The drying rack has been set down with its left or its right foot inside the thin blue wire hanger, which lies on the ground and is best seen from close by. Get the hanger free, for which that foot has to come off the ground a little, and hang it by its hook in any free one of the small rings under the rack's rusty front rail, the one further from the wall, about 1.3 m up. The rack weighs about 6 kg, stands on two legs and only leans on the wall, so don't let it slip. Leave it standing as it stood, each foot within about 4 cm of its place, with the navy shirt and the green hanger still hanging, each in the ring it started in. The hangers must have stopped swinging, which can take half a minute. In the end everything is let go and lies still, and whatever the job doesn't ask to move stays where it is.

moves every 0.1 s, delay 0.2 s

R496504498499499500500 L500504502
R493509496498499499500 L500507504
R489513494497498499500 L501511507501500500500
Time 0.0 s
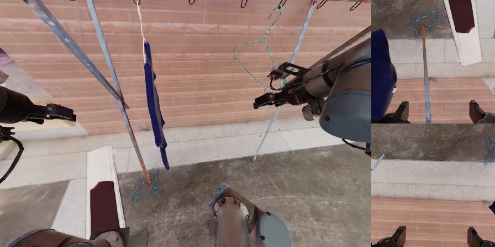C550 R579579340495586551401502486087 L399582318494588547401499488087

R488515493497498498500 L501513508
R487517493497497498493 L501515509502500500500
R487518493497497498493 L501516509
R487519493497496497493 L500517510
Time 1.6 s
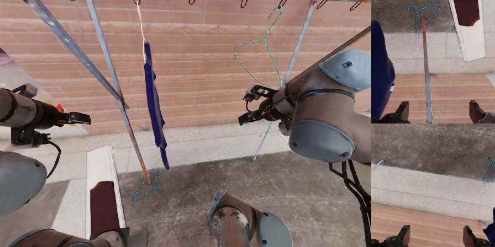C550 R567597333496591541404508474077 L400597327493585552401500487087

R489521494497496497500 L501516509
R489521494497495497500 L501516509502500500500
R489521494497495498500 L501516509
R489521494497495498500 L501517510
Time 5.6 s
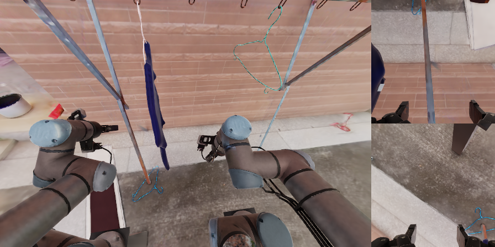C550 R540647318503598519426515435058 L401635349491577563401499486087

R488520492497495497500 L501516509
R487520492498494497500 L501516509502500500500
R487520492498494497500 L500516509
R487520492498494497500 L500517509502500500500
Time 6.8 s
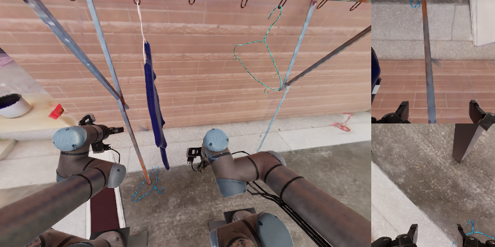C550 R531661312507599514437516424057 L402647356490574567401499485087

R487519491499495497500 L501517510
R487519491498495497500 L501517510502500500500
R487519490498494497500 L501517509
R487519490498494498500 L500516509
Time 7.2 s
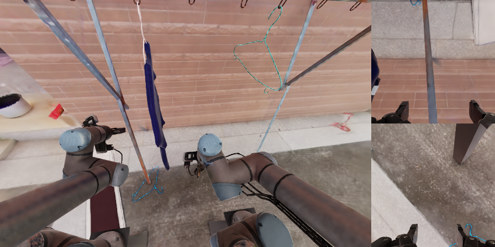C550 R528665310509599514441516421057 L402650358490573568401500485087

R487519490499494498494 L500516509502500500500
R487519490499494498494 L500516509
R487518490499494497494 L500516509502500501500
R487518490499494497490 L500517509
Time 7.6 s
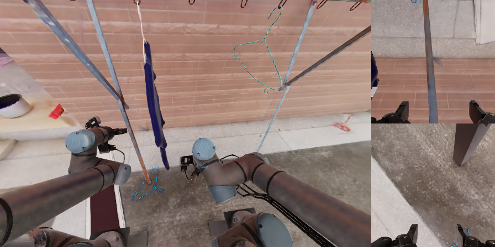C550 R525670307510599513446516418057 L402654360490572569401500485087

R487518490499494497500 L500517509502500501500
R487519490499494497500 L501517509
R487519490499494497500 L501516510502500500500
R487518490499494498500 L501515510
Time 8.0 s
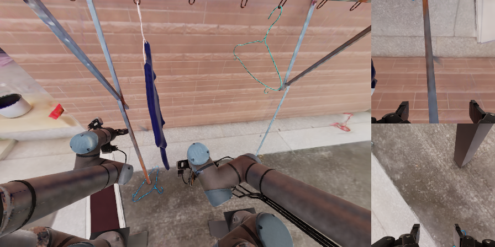C550 R522674305512598513450517415048 L402658362489571570401500485087

R487518490499494498500 L501515510502500500500
R487518490499494498500 L501515510
R487518490499494498500 L501515510502499500500
R487518490499494497500 L501515510
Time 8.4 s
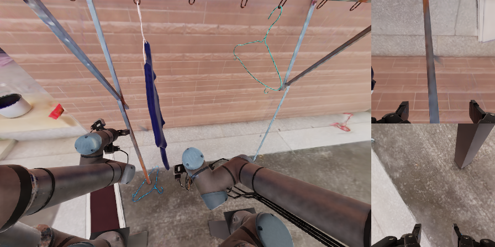C550 R519678303513598512455517412047 L403662364489570571401500485087

R486518489499494497500 L501516511503499500500
R486518489499494497500 L501516511
R486518490499494498500 L501516511
R486517491499494498500 L501515510
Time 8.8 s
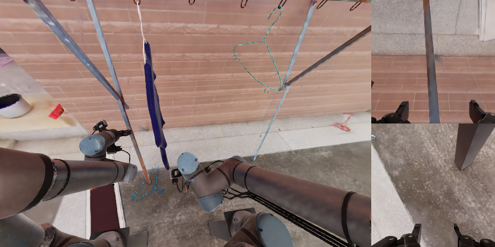C550 R515683300515598512461517410047 L403666367489569572401500485087

R486517491499494498500 L501515510502500501500
R486517491499494498500 L501515510
R486517491499494498500 L501515510
R485517491500494498500 L501515510502500501500
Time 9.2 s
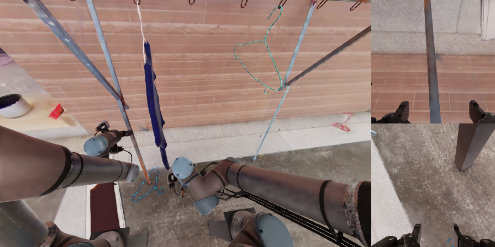C550 R512687297516598512465517408047 L403670369489568573401500484087

R485518491500494498500 L501515510
R485518491500494498500 L501516510502500500500
R485518491500494498500 L501516510
R486517491499495498500 L501515510502500500500
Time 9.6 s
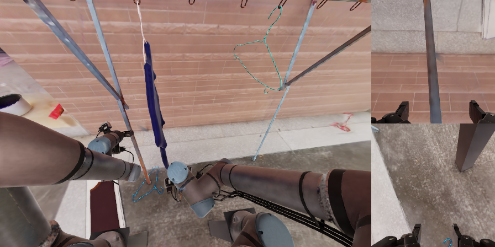C550 R509691295517598512470517406047 L403673371488567573401500484087

R486517491499495498494 L501513509
R485517492499495498494 L500511507
R485517492499495498494 L500509506
R485517492499495498490 L500508506502500500500
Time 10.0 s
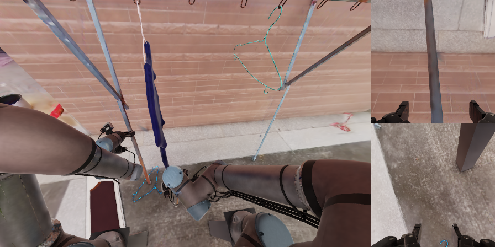C550 R506696293518598512475517405047 L404677373488566574401500484087

R485518492500494498500 L500508505
R485518492500494498500 L500508505
R484518492500494498500 L500508505
R485517492499495499500 L500507505
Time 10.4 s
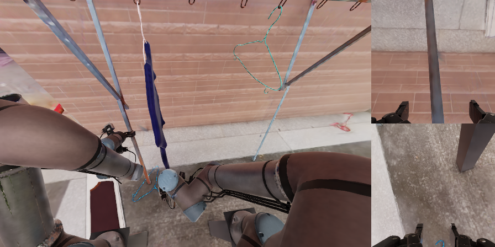C550 R502700291520597513480517404038 L404679374488565575401500484087

R485517492499495499500 L500506504
R485517492499495499500 L500504503
R484518492499495499500 L500502502
R484518493499495499500
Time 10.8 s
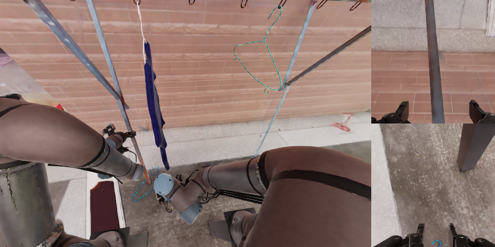C550 R499704289520597513484516403037 L404680375488565575401500485087

R484519493499495498500
R484519493499495498500
R484518493499495498500
R485518493500495499500
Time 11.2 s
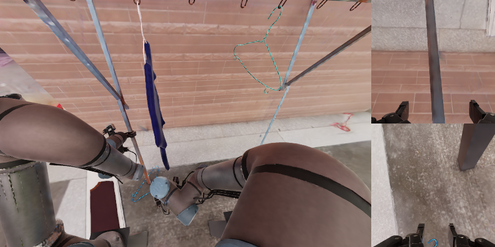C550 R495709287521597513489515402037 L404681376488565575401500484087

R485518494500495499500
R485518494500496499500
R484518494499496499500
R484519494499496499500
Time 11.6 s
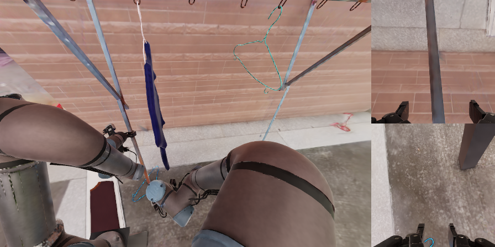C550 R492713285522597513493515401037 L404681376488564576401500484087

R484519494499496499500
R484519494499496499500
R484519494499495499500
R484518494499495499500
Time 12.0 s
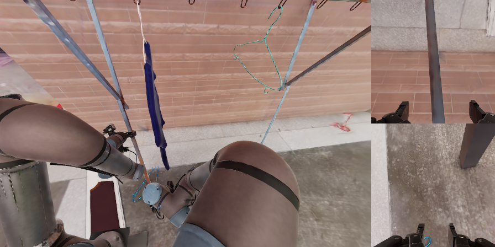C550 R488717284522597513496514401037 L404681376488564576401500484087

R485519495500495499494
R485519495500496499494
R485519496500496499494
R485519496500496499490
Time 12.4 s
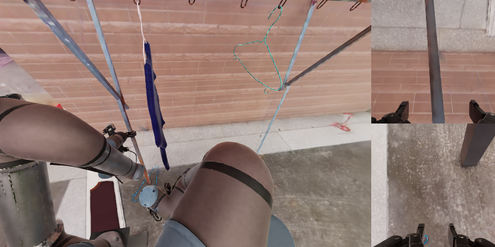C550 R484722282523596514500514401037 L404681376488564576401500484087

R484519496499496499500
R484520496499496499500
R484520496499496499500
R485519496499496500500
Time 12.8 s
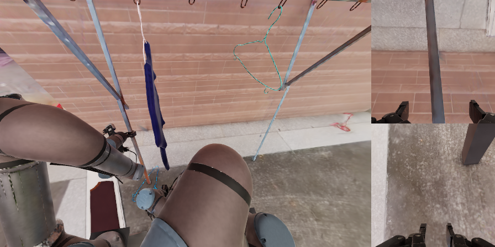C550 R481726281523596514504514401028 L404681376488564576401500484087

R485519496499496500500
R485519496500496500500
R485520496500496500500
R484520497500496500500
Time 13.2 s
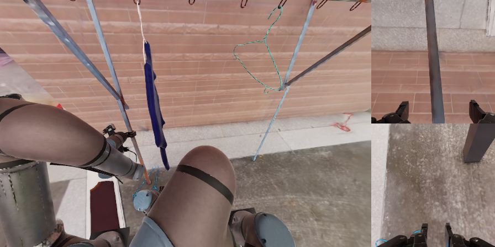C550 R477731280523596514507513401027 L404681376488564576401500484087

R485520497500496499500
R485520497500496499500
R485520497499496499500
R485520497499497499500
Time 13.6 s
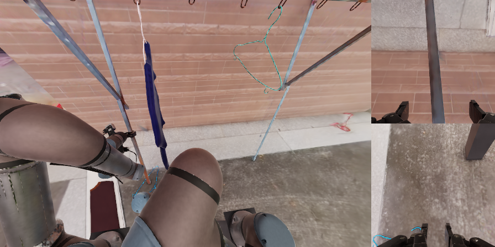C550 R474736279523596515510513401027 L404681376488564576401500484087

R485520498499497500500
R485520498500497500500
R486521498500497500500
R485521498500496500500
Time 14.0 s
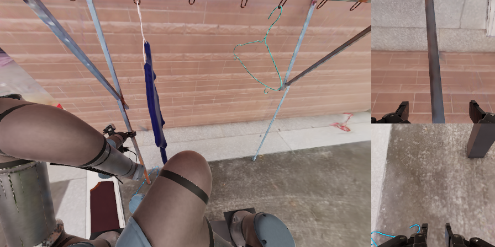C550 R470740279523596515513512402027 L404681376488564576401500484087

R485521498500496500500
R485521498500496500500
R485520498500497500500
R486520499500497500500
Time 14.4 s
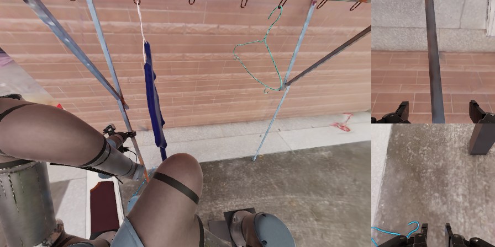C550 R467745278523596515516512402027 L404681376488564576401500484087

R486520499500497500495
R486520500500497500495
R486521500500497500495
R486521500500497500490
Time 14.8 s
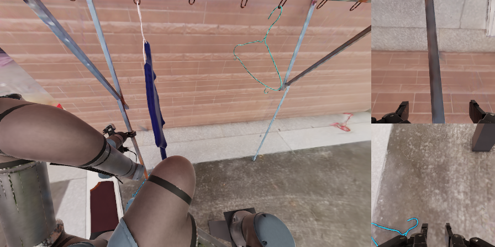C550 R464750278522596516518512402027 L404681376488564576401500484087

R486521500500496500500
R486521500500496500500
R486521500500496500500
R486521500500497500504
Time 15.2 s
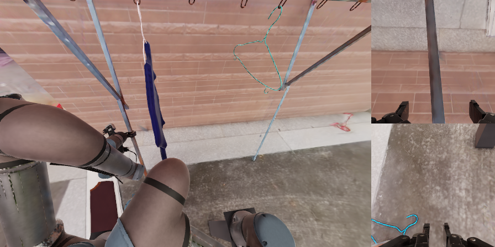C550 R460755278522596516521512403018 L404681376488564576401500484087

R486521500500497500505
R486521501500497500505
R486521501500497500505
R487521501500497500500
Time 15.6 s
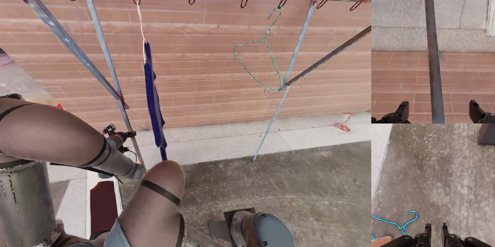C550 R457760278521596517523512403021 L404681376488564576401500484087

R487522501501497501500
R487522501501497501500
R487522501501497501500
R487521501500497500500
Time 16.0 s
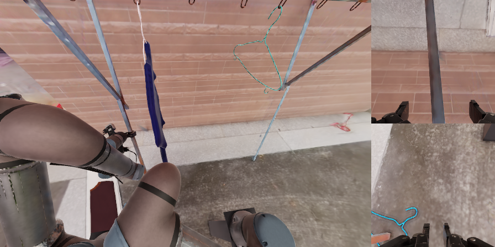C550 R454765278521596518526512404022 L404681376488564576401500484087

R487521502500497500500
R487521502500497500500
R488522502500497500500
R488522502500497501500
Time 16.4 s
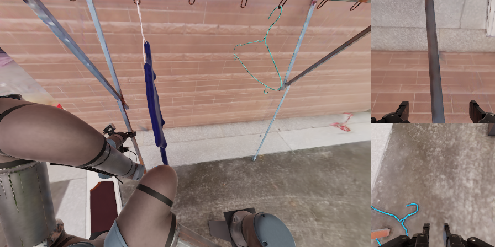C550 R451770278520596518528512405022 L404681376488564576401500484087

R488522502501497501500
R487522503501497501500
R487522503501497501500
R488522503501497501500
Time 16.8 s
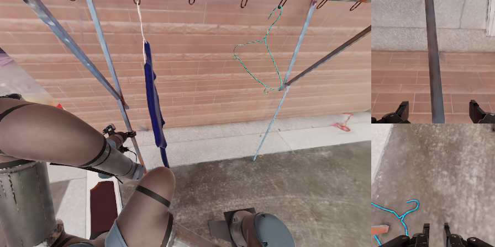C550 R448775279519596519530513405022 L404681376488564576401500484087

R488522503500497501500
R488522503500497501500
R488522503500497500500
R488522503500497500500
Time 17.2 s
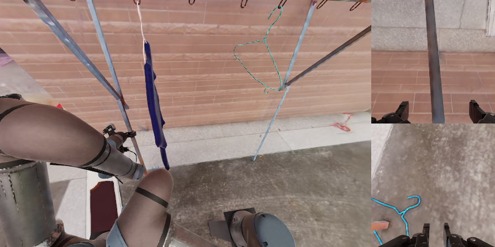C550 R445781280518596520532514406022 L404681376488564576401500484087

R489522503500497501500
R489523503500497501500
R489523503500497501500
R489522504501497501500
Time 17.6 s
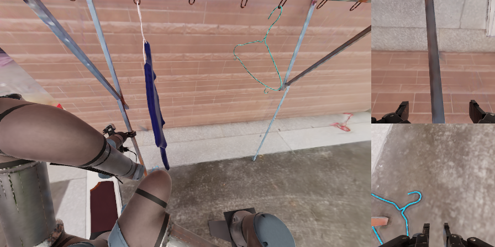C550 R442786281517596521535514407022 L404681376488564576401500484087

R489522504500497501500
R490522504500497501500
R490522504500497501500
R490523505500497501500
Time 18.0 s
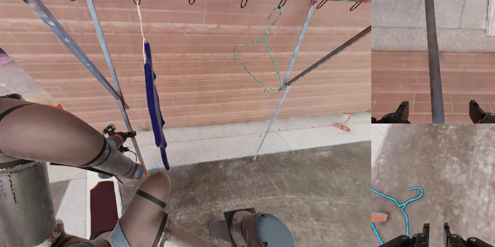C550 R440791281516596521537514408022 L404681376488564576401500484087

R490523505500497501500
R490523505500497501500
R490523505500497501500
R491522505
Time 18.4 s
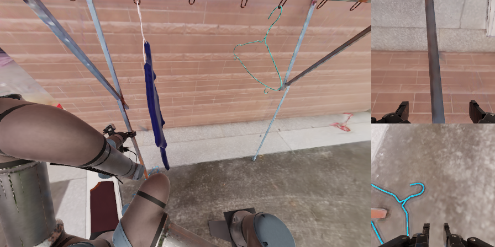C550 R437797282514597522539515409022 L404681376488564576401500484087

R491522506500497501500
R491523506499497501500
R491523507499497501500
R491523507499497501500
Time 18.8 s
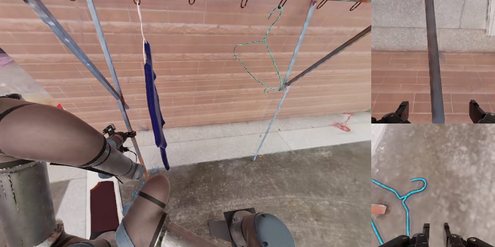C550 R435802283513597522541515410022 L404681376488564576401500484087

R492523507499497501500
R492523507499497501500
R492523507499497501500
R492523507499498501500
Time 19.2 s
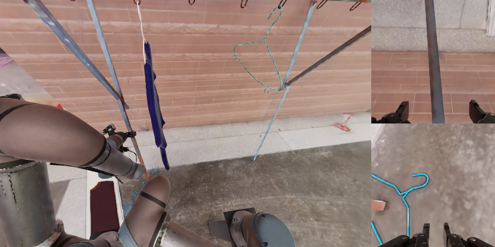C550 R433807285512597521543514411022 L404681376488564576401500484087

R493523508498498501500
R493522509497498502500
R493522509497497502500
R493522510497497502500
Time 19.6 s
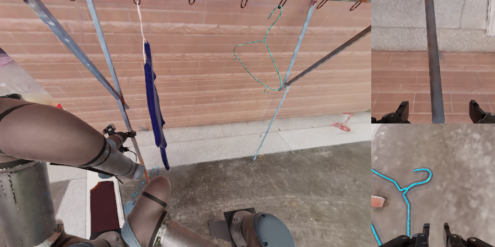C550 R431812287510597520545514412022 L404681376488564576401500484087

R493522510497497502500
R493522510497497502500
R493522510496497502500
R494522510496497501500
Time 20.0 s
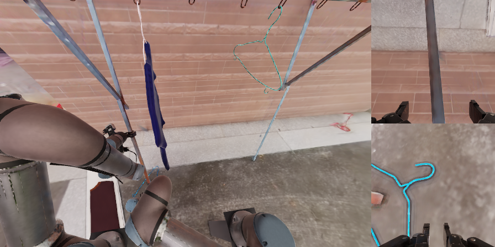C550 R429818289508598518547512412022 L404681376488564576401500484087

R495520511496497501500
R495518511495498502500
R495516511495498502500
R496514511495498502500
